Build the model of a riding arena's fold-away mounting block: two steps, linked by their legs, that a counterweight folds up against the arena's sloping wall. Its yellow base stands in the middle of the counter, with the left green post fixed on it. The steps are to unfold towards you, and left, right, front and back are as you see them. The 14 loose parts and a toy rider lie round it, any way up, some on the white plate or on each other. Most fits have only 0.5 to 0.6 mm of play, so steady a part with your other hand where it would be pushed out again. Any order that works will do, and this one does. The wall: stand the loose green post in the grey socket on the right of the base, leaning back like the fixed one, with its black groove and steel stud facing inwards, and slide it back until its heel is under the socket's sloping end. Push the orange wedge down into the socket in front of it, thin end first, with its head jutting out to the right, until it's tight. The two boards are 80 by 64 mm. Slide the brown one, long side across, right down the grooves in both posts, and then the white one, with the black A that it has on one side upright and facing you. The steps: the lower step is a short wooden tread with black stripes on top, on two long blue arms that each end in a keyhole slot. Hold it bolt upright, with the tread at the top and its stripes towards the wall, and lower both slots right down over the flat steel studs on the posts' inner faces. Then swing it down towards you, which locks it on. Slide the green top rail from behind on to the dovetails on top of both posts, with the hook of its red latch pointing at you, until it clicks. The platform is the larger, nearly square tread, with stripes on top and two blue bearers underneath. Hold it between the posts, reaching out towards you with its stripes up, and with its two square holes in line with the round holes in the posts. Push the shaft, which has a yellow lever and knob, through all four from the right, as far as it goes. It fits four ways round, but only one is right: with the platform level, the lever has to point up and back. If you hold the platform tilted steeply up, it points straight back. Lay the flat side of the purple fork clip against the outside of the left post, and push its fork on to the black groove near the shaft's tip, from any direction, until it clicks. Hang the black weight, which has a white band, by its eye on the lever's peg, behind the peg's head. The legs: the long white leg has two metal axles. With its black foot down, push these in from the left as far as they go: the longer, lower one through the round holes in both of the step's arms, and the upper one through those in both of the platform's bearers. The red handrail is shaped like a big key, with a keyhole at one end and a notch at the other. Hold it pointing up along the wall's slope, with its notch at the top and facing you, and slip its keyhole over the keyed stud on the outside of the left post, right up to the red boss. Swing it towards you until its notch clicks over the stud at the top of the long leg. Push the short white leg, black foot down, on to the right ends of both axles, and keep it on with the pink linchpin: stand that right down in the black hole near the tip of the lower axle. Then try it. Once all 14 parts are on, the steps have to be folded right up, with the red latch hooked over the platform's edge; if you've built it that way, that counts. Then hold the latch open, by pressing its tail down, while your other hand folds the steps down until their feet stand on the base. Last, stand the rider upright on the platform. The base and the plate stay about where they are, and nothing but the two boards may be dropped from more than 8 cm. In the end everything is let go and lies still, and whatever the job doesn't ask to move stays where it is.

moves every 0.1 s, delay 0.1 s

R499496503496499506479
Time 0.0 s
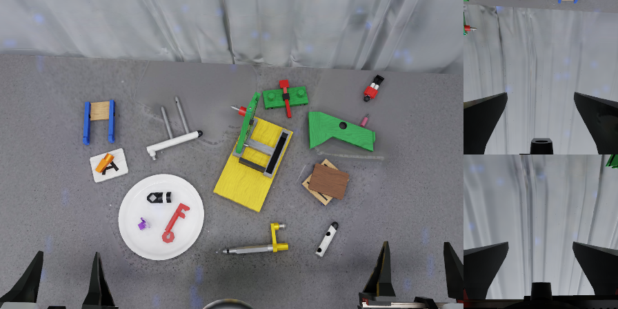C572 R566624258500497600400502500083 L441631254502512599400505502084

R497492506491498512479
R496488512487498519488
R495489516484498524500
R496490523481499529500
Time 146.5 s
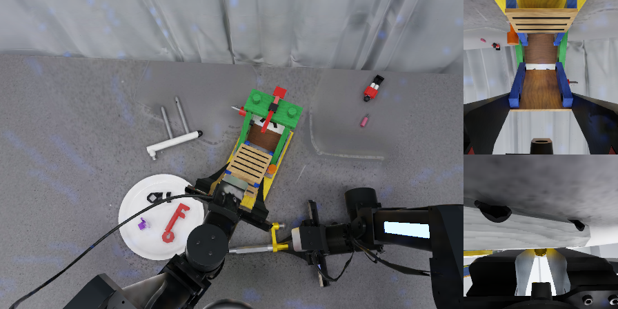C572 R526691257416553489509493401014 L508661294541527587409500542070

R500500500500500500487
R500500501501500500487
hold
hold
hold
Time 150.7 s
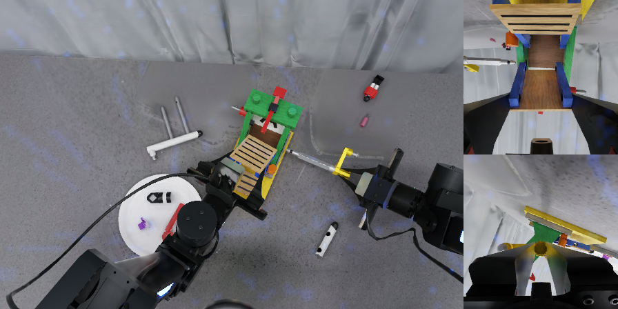C572 R557674296428546552463538415014 L509663300552527581415506553070

L501500502
L498499502
L495499504
L494499504
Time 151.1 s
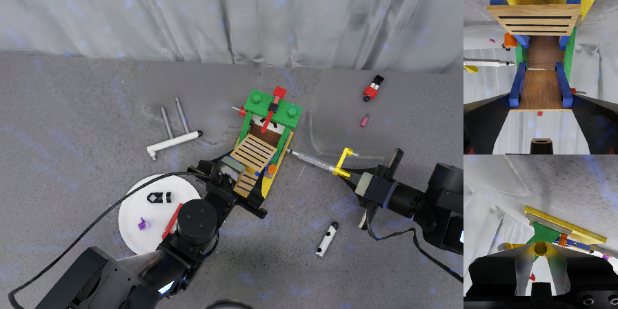C572 R557674296428546552463538415014 L509663301552527581415506553070

L496499503
L498499501
L500499501501497500490
L501499502501495501490
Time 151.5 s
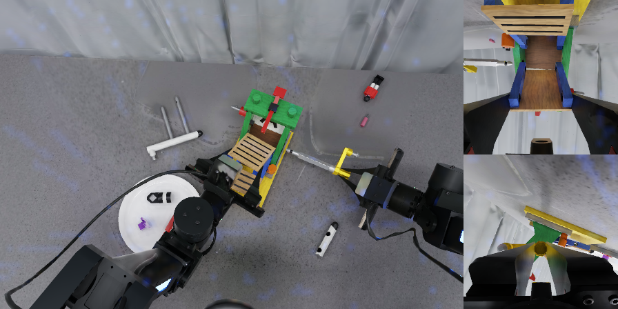C572 R557674296428546552463538415014 L508663301553527580416506553070

L501499503501493502490
L501499503501493502490
L502500504501492502490
L504501505502492502490
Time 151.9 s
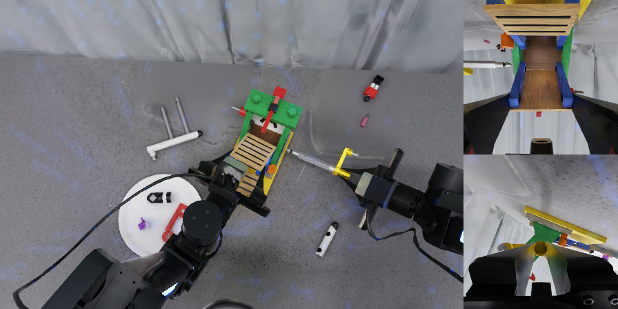C572 R557674296428546552463538415014 L510664301546528584412503548070

L502500504501494501490
L501500504501496500490
L504500504501497500490
L503501506500497500490
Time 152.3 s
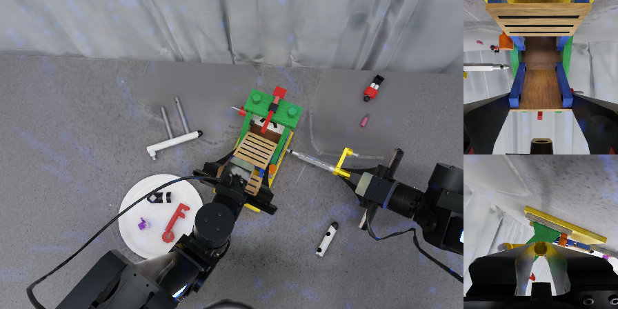C572 R557674296428546552463538415014 L511664302542527587410501543070

L503501506
L503502506
L502502506
L502501504
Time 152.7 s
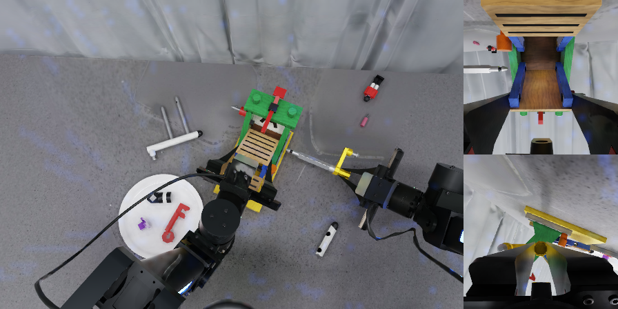C572 R557674296428546552463538415014 L512665304540528587409500542070

L501500502
hold
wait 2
L500498502501499499490
L500498501
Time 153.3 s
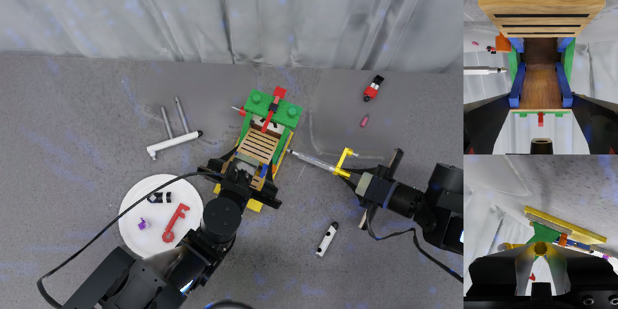C572 R557674296428546552463538415014 L512665305540528587409500542070

L500498501
L500498501
L500498501
L500498501
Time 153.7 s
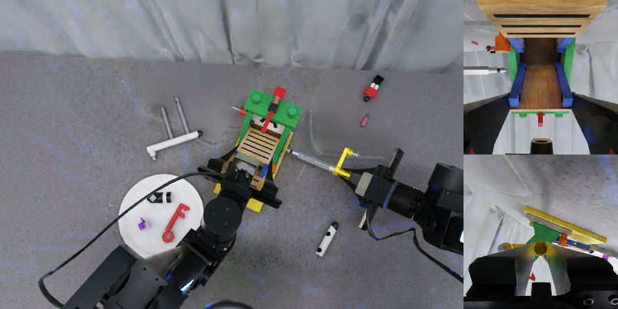C572 R557674296428546552463538415014 L512665305540527588409500541070

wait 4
R497500502
R495500504
R494500505
R495501505
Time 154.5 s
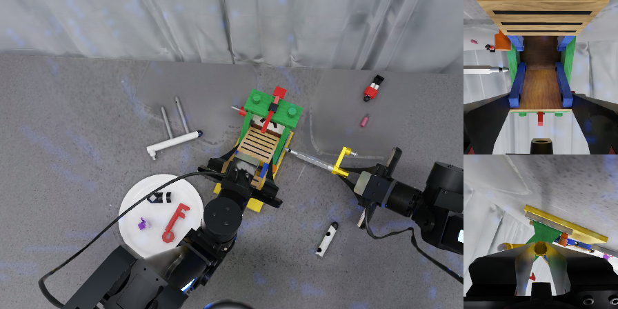C572 R556673297427545552463538415014 L513665305540527588409500541070

R495501504
R495501504
R495502504
R495502504
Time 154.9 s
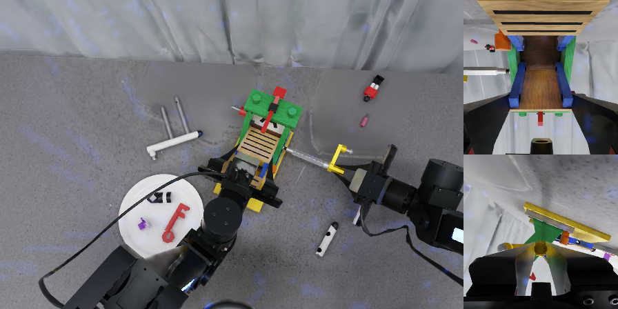C572 R553673298427545552463538415014 L513665305540527588409500541070

R494502504
R495502504
R494502504
R493502504
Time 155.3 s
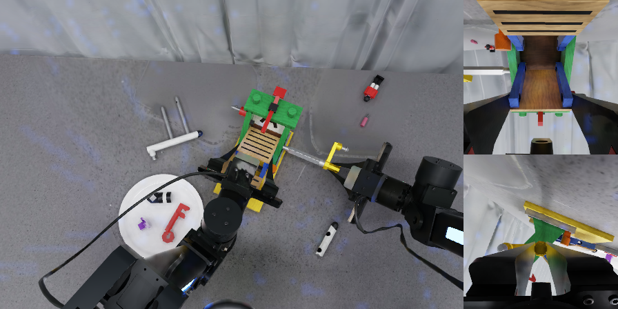C572 R551673299427545552463538415014 L513665305540527588409500541070

R493501504
R494501503
R495501503500500501490
R494501503
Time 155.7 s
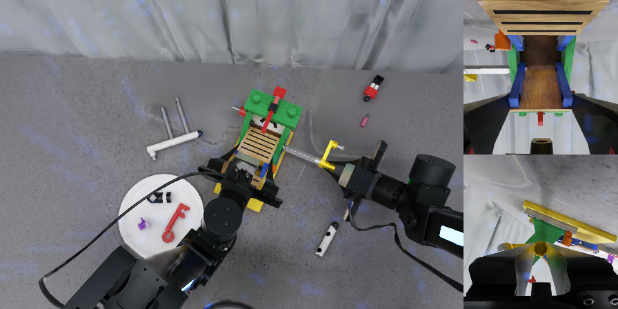C572 R549673300427545552463538415014 L513665305540527588409500541070

R494500503499500500490
R494500503
R494500502498500500490
R493500503
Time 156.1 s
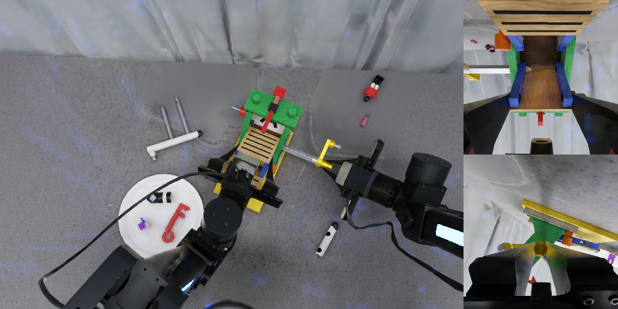C572 R548674300427545551462536415014 L513665305540527588409500541070

R493500504498500500490
R493500505500500499490
R493500505
R495500503503500498490
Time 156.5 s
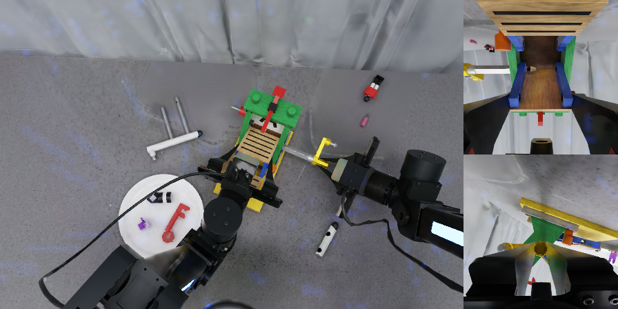C572 R546674302427546551462535414014 L512665305539527588409500541070

R496500502505500498490
R497500502505500497490
R497500502505500497490
R497500502502500498490
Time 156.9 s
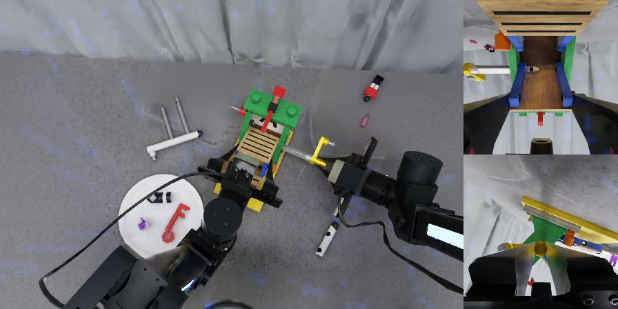C572 R545674302428544553463539416014 L512665305539527588409500541070

R497500502499500500490
R496500503
R494500503497500501490
R494500504499500500490
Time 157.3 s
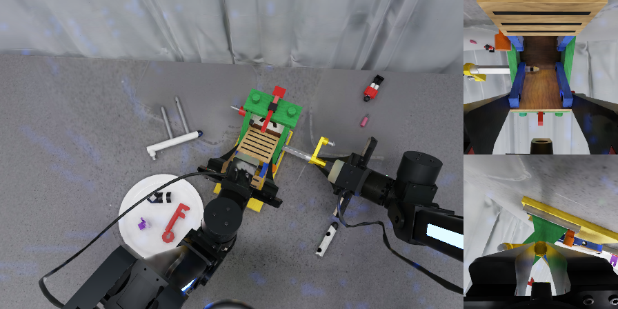C572 R545674302427545552462537415014 L512665305539527588409500540070

R493500505
R494500504
R496500502
hold
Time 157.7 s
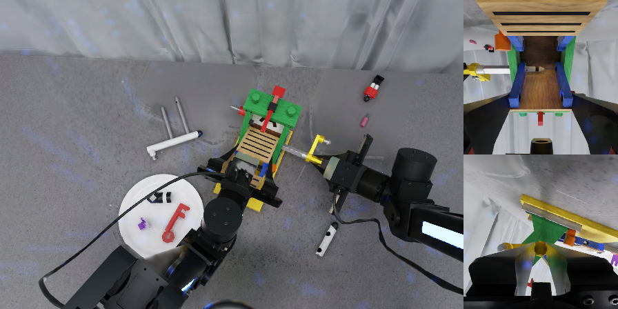C572 R543674303427545552463537415014 L512665305539527588409500540070

hold
L500500500500501500514
L500500500500501500511
L501500499500501500509
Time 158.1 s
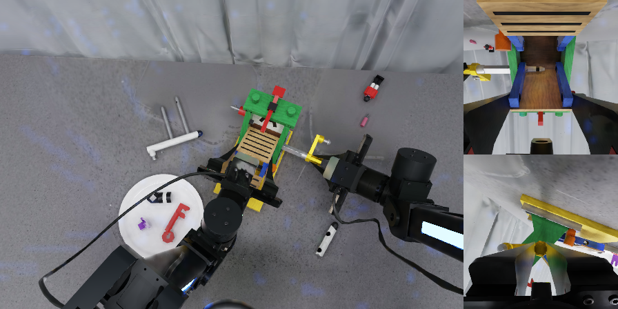C572 R542674303427545552463537415014 L513665305540526588409501542080

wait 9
R499500501
R496500502
R494500503500500499490
R494500504
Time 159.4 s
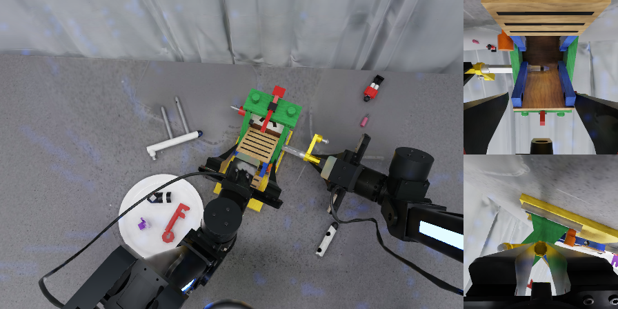C572 R541674304428545552463538415014 L513665305540527588409501542080

R494500504
R494500504
R494500503
R494500503
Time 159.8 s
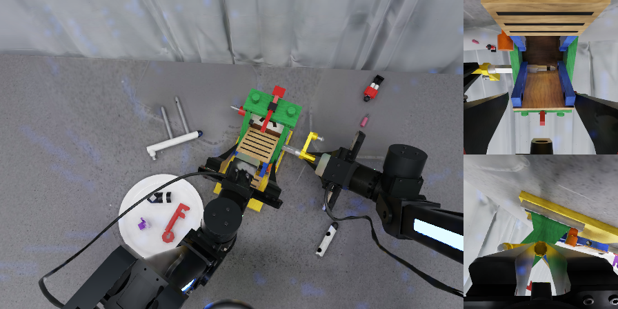C572 R539673305428546552463538415014 L513665305540527588409501542080

R495500503
R495500503
R495500502
R495500503
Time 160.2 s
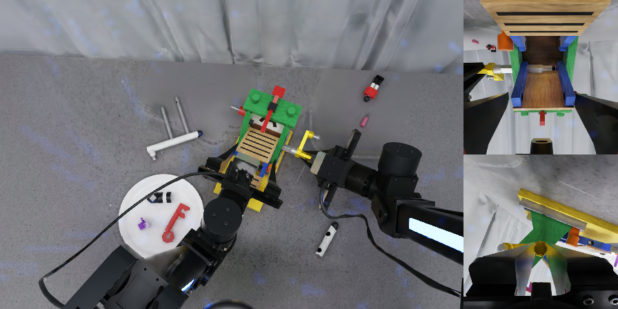C572 R537673306428546552463538415014 L513665305540527588409501542080

R494500503
R494500503
R495500502
R494500503
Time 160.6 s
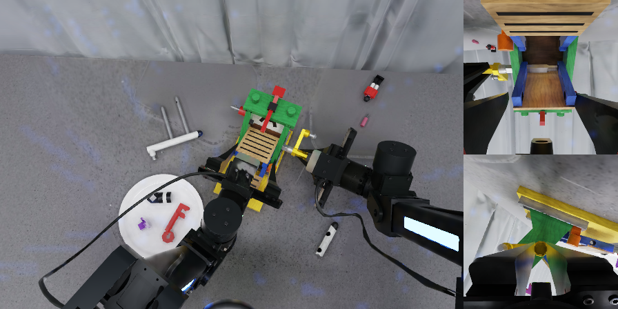C572 R535674306428546552463538415014 L513665305540527588409501542080

R492500504
R495500504
R495500504
R495500503
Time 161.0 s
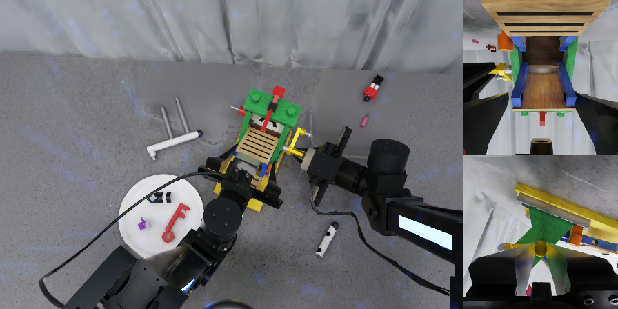C572 R533674307428546552463538415014 L513665305540527588409501542080

R496500503
R496500502
R495500502
R493499504
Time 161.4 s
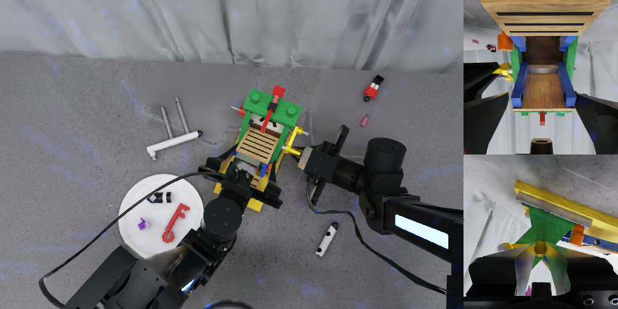C572 R532674308428546552463538415014 L513665305540527588409501542080

R492499505
R495500504
R498500501
R498500501
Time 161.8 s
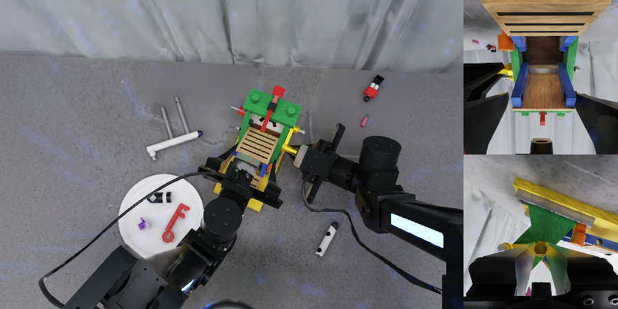C572 R530674308428546552463538415014 L513665305540527588409501542080

R498500501
R498500501
R498500501
R500500500
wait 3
L500500500500500500495
L500500500500500500495
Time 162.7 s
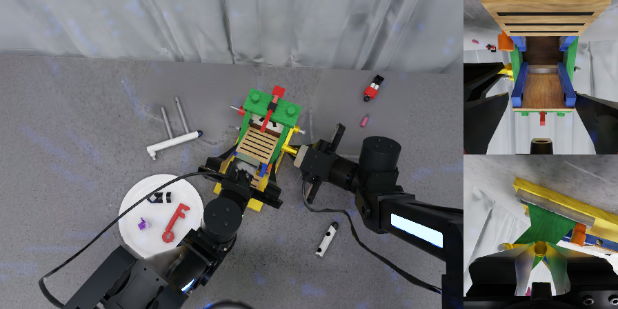C572 R530674308428546552463538415014 L513665305540527588409501542079

L500500500500500500492
L500500500500500500492
L501500500500500499492
L502500499500500499492
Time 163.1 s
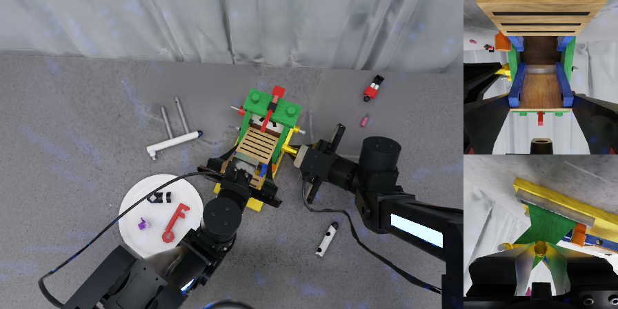C572 R530674308428546552463538415014 L512665305539527588409500541070

L501500499500500500495
L501500500500500500495
L501500500500500500506
hold
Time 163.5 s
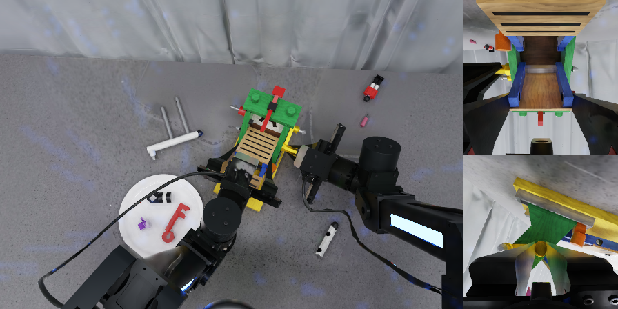C572 R530674308428546552463538415014 L512665305539527588409500541070

hold
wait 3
R500500500500500500519
R499500500500500500519
R499500499500499500515
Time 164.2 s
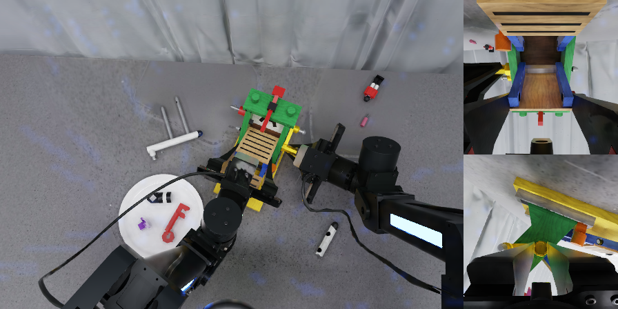C572 R529673309428545552463538415029 L512665305539527588408501540070

R501502498
R501502498
R501501498
R501501498
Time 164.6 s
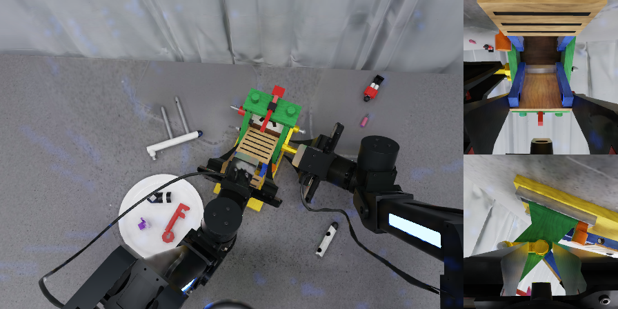C572 R529673309428546552463538415031 L512665305539527588408501540070

R500501499
R500501499
R505497496
R509495493
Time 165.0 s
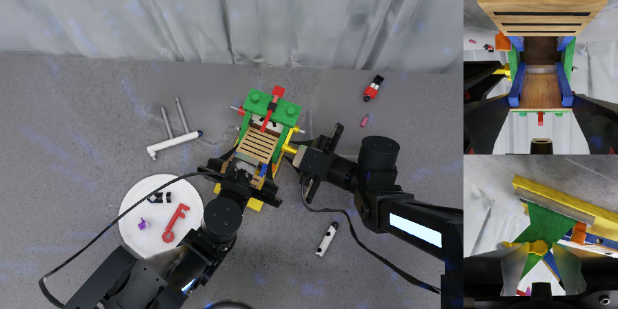C572 R530673308427546551464538415031 L512665305539527588408501540070

R510494492
R507495494
R505496494
R505496495
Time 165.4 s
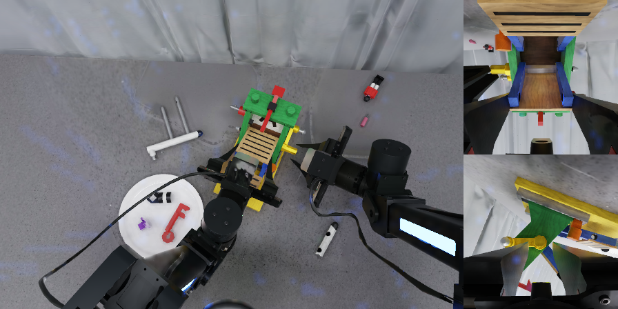C572 R533671306427546551464538415031 L512665305539527588408501540070

R506496495
R506496495
R505497495
R502498497
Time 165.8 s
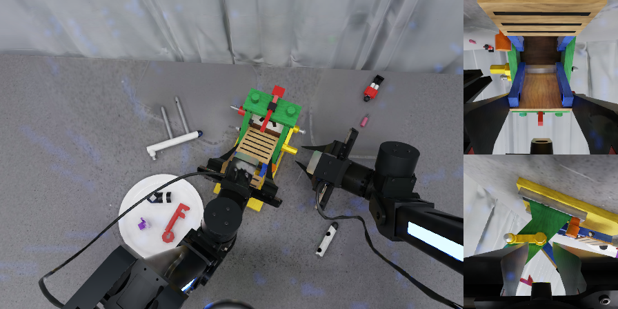C572 R535670304427546552464538415031 L512665305539527588408501540070

hold
hold
hold
L501496502500500500508
L502493505
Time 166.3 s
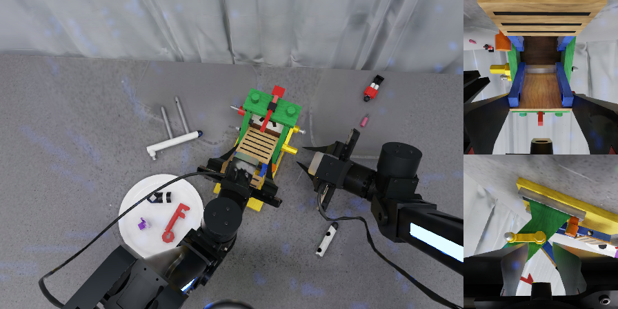C572 R535670304427546551464538415031 L512665305539527588408501540070

L503491507
L504490508
L503491508
L503492508
